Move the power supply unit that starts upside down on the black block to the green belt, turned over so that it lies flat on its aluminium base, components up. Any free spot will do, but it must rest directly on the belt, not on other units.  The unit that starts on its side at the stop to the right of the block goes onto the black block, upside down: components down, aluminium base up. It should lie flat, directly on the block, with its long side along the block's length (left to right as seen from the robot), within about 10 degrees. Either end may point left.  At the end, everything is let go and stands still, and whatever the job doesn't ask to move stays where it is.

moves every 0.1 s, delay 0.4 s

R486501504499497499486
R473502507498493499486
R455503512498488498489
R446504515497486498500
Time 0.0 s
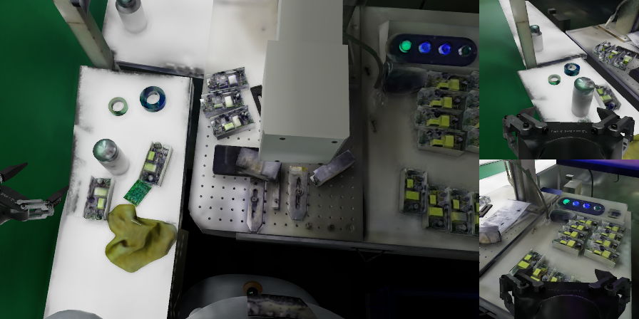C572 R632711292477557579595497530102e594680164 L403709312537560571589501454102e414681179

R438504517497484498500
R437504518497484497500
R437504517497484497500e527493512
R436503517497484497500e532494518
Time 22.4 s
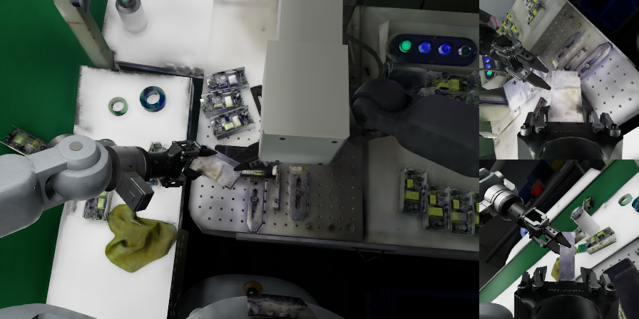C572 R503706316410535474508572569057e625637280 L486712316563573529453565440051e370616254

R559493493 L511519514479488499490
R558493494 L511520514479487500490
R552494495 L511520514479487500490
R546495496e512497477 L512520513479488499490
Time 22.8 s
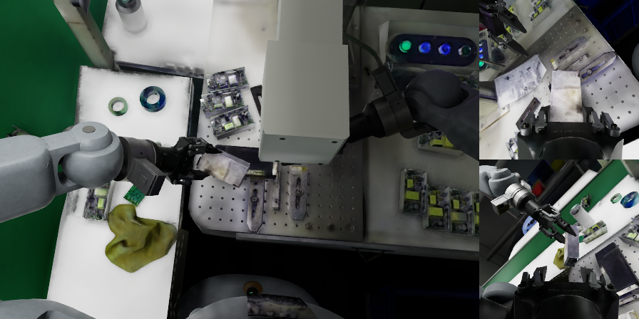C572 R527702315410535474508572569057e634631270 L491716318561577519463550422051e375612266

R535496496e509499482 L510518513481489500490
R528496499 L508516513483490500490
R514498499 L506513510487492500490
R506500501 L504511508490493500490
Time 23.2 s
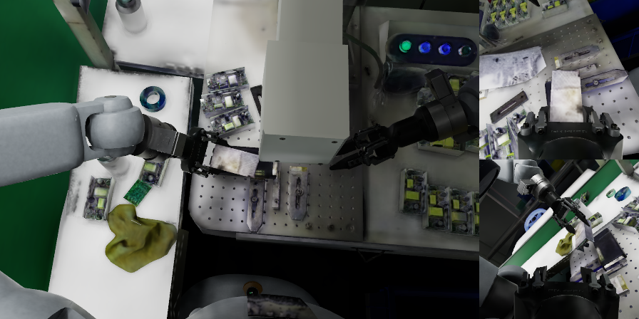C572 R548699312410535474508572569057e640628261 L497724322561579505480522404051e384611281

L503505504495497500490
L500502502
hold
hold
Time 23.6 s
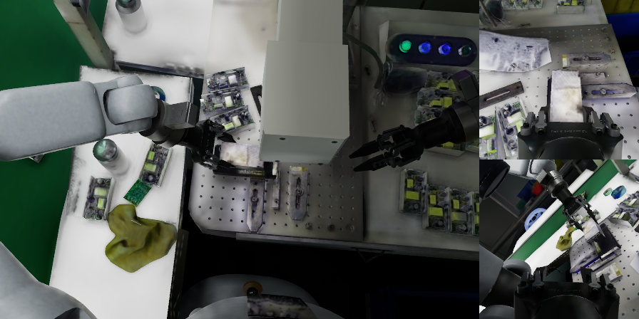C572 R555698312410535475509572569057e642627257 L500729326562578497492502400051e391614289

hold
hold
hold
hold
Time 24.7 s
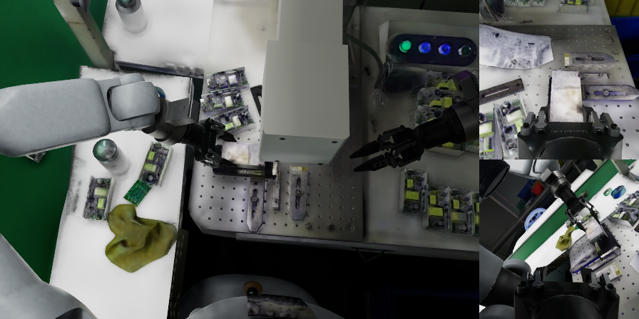C572 R555698312410535475509572569057e642627257 L500731326562578496492501400051e392616291

L500505501e506495505
L498502501
L497502501
L498502501
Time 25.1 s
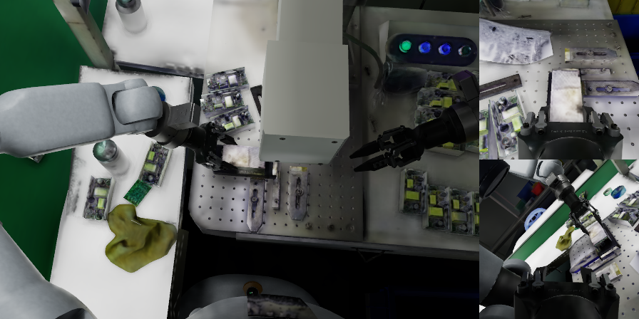C572 R555698312410535475509572569057e642627257 L501736327562578496492501400051e394617293

L498502501
L497502501
L498502501
L498502501
L498502501
L498501501
L498501501
L498502501
L498501500
L498501500
L498501500500499500522
L498501500500499500522
L500499499499500500517
L503498498499500499505
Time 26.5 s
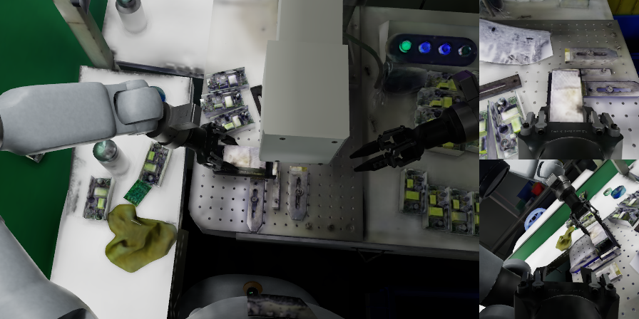C572 R555698312410535475509572569057e642627257 L501736327562578496492501400051e395617294

L497488500
L490477501e490484490
L482465502e483478481
L478459500
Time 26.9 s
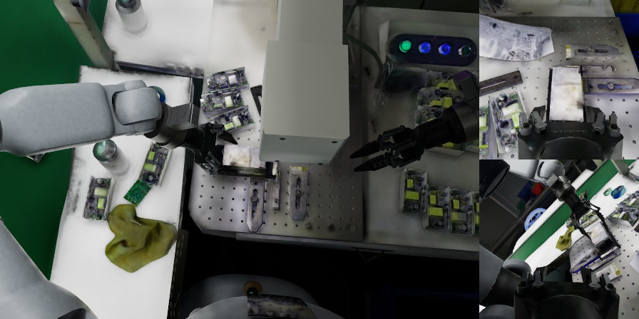C572 R555698312410535475509572569057e642627257 L499737327561579496493501400071e394615293

L478461501
L482464501
L486472500
L489478500
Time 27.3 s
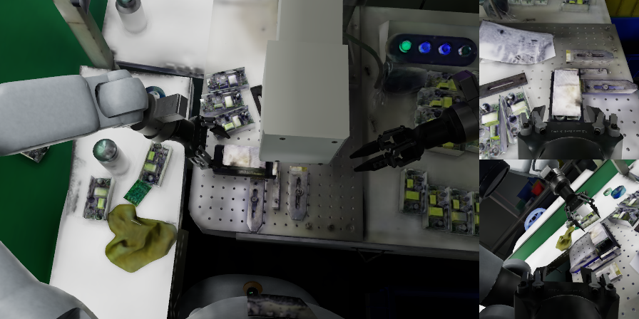C572 R555698312410535475509572569057e642627257 L494726328562578496493501400071e390611288

L494488498
L499496499
L500500497
L500500498
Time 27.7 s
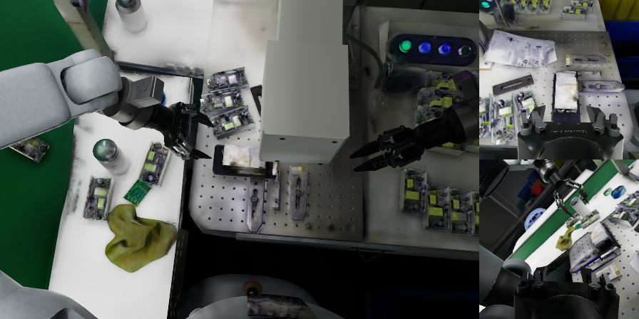C572 R555698312410535475509572569057e642627257 L486713329562578496493501400071e383606279

L500499498
L501499498
hold
hold
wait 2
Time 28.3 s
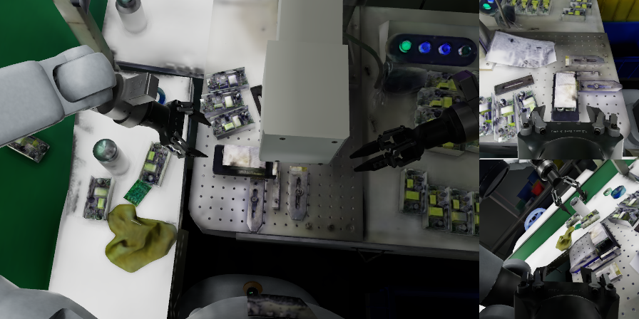C572 R555698312410535475509572569057e642627257 L485712328562578496493501400071e382606277

hold
hold
hold
hold
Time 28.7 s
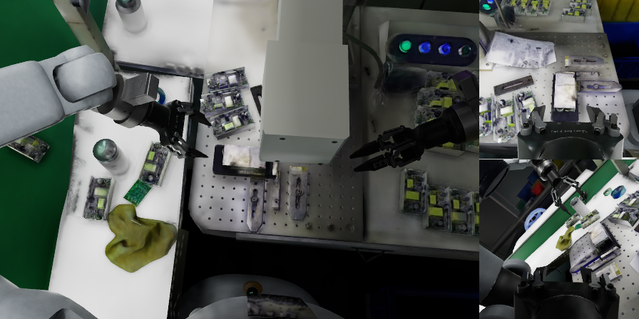C572 R555698312410535475509572569057e642627257 L485711328562578496493501400071e382606277

hold
hold
hold
hold
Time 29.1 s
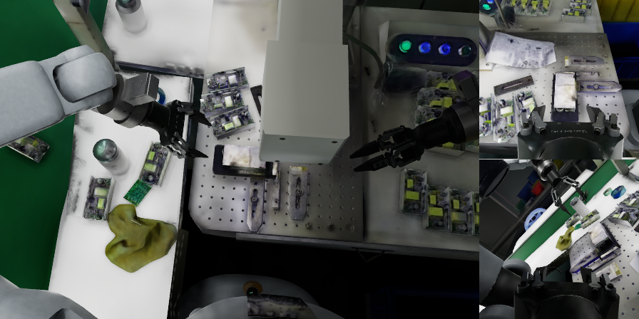C572 R555698312410535475509572569057e642627257 L485711328562578496493501400071e382606277

hold
hold
hold
hold
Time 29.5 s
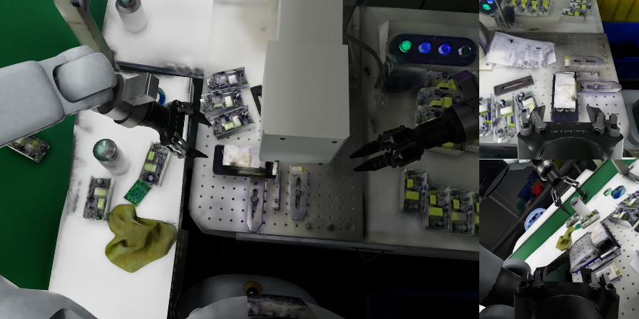C572 R555698312410535475509572569057e642627257 L485711328562578496493501400071e382606277

done
